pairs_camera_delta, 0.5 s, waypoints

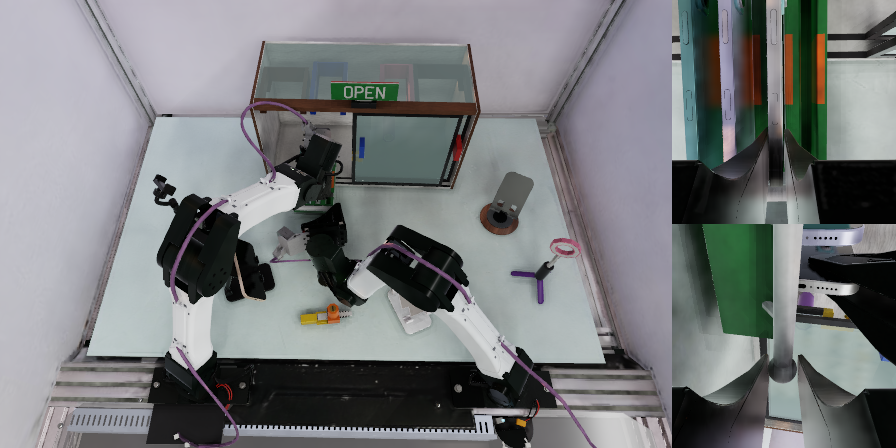R 0 -34 1066, -13 -77 63, -5 -62 -78, 19. L -44 -90 1070, 5 -25 97, 100 4 -4, 10. Camera 955, -2 -51 -86

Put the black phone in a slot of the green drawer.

R: position x=+3 y=+1 z=+0 rotation rx=-0.2 ry=+0.2 rz=+0.3 grip=-19 | L: position x=+0 y=+7 z=+10 rotation rx=-0.2 ry=+0.1 rz=-0.1 grip=-10
